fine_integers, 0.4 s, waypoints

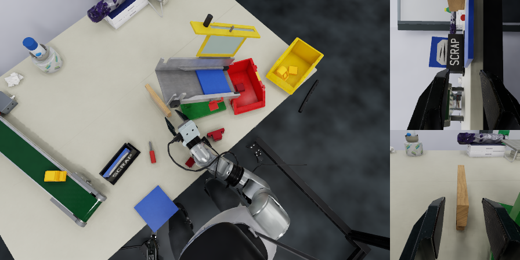R 377 -123 85, 100 3 -2, 3 -100 0, 37. L 102 157 9, 83 -56 2, 3 2 -100, 29. Camera 136 -33 823, 21 -16 -96, -60 -80 0
37748,-12263,8511,-22310,-367,-21872,3696,10241,15689,925,-8298,16165,-16179,2920

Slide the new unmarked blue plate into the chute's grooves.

37732,-12274,8508,-22307,-353,-21883,3800,9517,15300,-65,-8771,16356,-16184,2986
